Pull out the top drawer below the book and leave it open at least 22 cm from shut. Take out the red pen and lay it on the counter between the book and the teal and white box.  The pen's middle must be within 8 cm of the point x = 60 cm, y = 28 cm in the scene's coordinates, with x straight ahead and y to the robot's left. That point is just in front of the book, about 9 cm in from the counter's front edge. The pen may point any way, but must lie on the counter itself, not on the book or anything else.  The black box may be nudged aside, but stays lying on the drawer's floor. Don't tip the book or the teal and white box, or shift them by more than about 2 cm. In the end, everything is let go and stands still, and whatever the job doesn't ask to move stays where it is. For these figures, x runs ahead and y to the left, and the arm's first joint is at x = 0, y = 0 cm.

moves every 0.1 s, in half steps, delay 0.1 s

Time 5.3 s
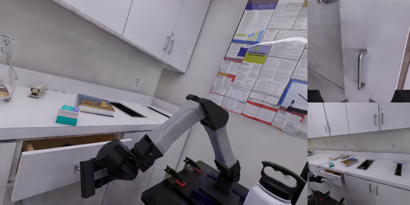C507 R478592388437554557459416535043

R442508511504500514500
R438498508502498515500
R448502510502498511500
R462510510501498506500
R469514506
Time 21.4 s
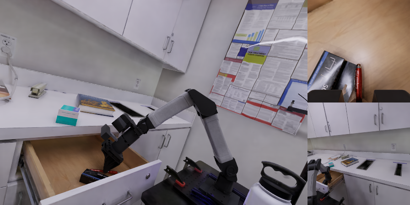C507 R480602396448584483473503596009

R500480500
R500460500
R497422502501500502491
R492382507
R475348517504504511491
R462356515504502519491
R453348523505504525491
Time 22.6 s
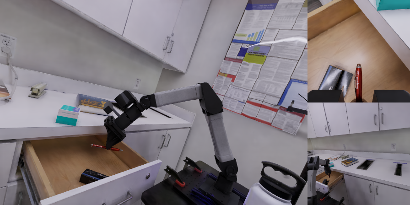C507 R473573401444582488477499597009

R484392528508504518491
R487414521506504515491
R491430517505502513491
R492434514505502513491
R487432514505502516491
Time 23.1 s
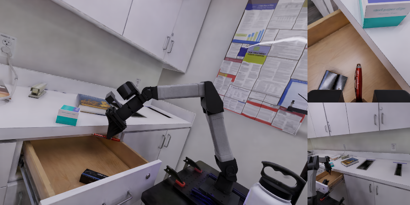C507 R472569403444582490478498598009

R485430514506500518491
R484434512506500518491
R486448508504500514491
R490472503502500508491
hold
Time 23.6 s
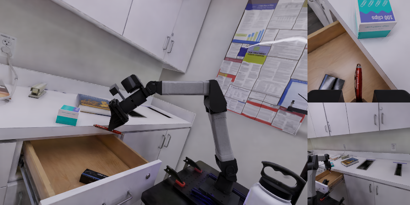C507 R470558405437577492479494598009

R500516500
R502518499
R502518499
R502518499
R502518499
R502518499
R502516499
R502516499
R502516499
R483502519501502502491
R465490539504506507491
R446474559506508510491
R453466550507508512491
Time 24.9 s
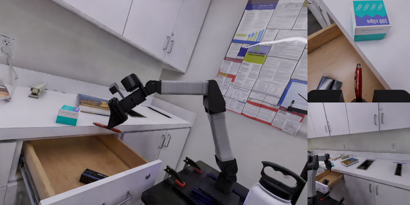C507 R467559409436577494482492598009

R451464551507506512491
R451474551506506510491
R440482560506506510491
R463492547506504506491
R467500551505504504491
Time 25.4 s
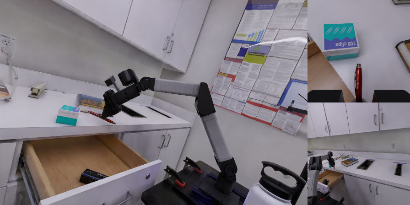C507 R455554420429570501488487598009

R464500549505504504491
R452496549504504507491
R462498545503504505491
R482500529
R488510516
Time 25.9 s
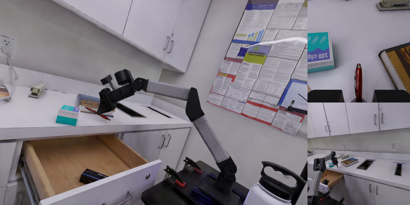C507 R447555430425566505492483598009

R490516506
R489522504501500497491
R491524505
R491520505
R490514506
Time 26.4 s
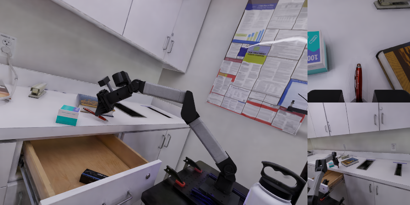C507 R445558431425567505492483598009

R491510508
R493508508
R495510507
R501510506
R505512504
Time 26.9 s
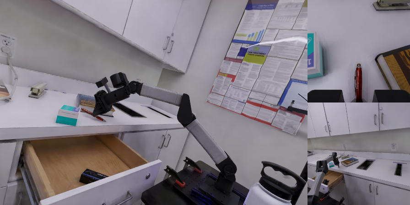C507 R442559432424565506492482598009

R505510501
R505510501
R507510500
R507510500
R507510500
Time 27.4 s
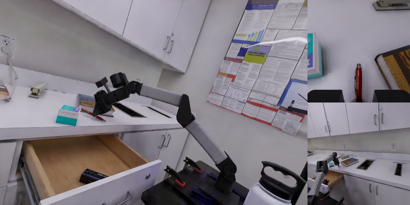C507 R442559432425565506492482598009

R505508501
R505508501
R504506500
R502506499
R502504499
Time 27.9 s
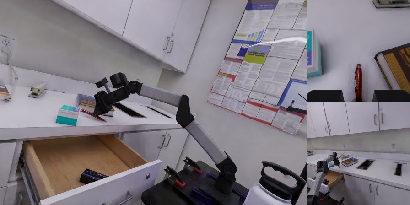C507 R443560433426566506492483598009

R501504497
R501504497
R501504497
R501504497
R501504497
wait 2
R501504497
hold
R500504500500500500525
R499500498501500502525
R497496499501500502522
R496490500
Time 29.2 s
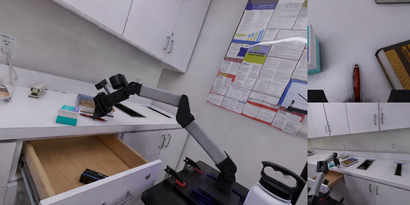C507 R443562433427568506492482598034

R496490498
R495490496
R496490498
R497490499
R507474500499500503508
R517458502499500503508
R543418503499500503505
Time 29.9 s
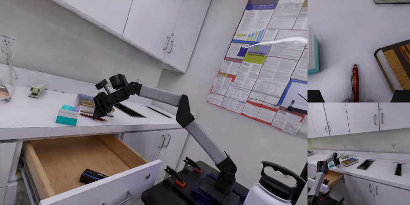C507 R443561434427567507493482598038

R567378500
R558380501
R534390506502498511500
R518422503502498511500
R514458496500496504500
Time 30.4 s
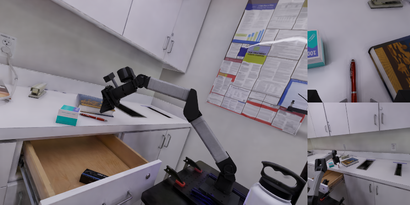C507 R450549434426567508494482598040

R513472495
R511470496
R509464495499496505500
R503462498500498507500
R501468502501498506500
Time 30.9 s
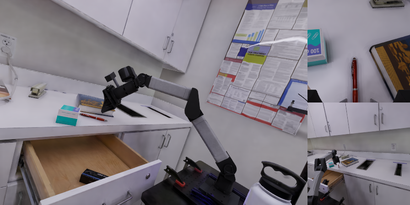C507 R452548433427568506492483598040

R499482503
hold
R498506501
R498506501
R498504501
R498504501
R498506501
R498506501
R498504501
R498504501
R498504501
R498504501
R498504501
R498504501
R498504501
R498504501
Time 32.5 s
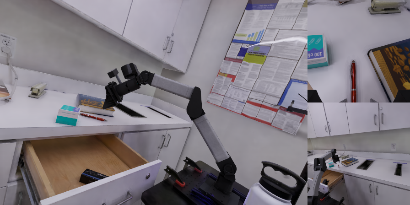C507 R452545434425566506492482598040

R498506501
R498508501
R500510500
R500512500
R500512500
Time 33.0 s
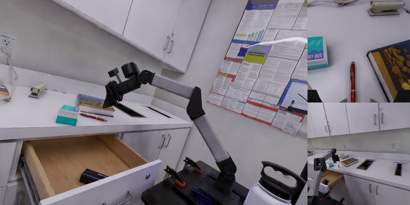C507 R452544434425566506492482598040

done
